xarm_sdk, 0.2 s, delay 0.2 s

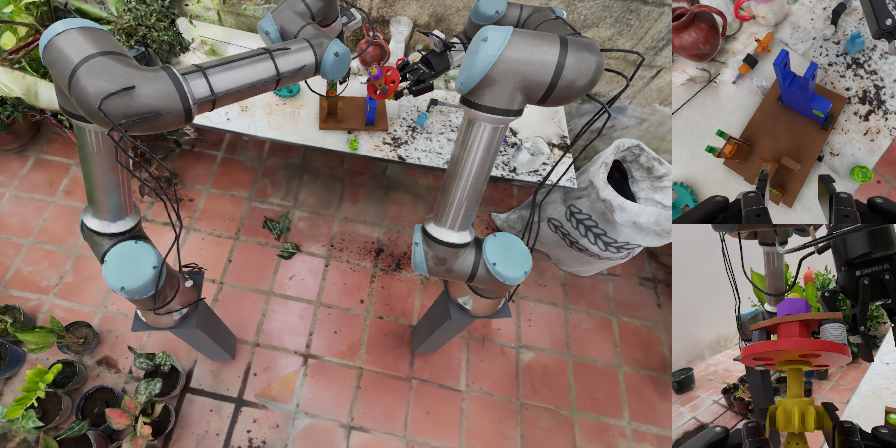R 499 -206 214, -44 85 -28, 90 42 -12, 45. L 564 -55 216, 21 -19 -96, -88 -47 -10, 44. Camera -341 3 944, 49 -4 -87, -4 -100 2
right.set_servo_cartesian([498.5, -205.6, 213.5, -157.1, -72.0, 93.2])
right.set_gripper_position(434)
left.set_servo_cartesian([564.3, -55.2, 216.0, -173.8, -15.4, -63.4])
left.set_gripper_position(424)

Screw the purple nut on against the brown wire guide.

right.set_servo_cartesian([554.9, -206.9, 251.6, -160.8, -35.9, 92.3])
right.set_gripper_position(50)
left.set_servo_cartesian([632.0, 54.5, 167.0, -172.4, -15.5, -25.1])
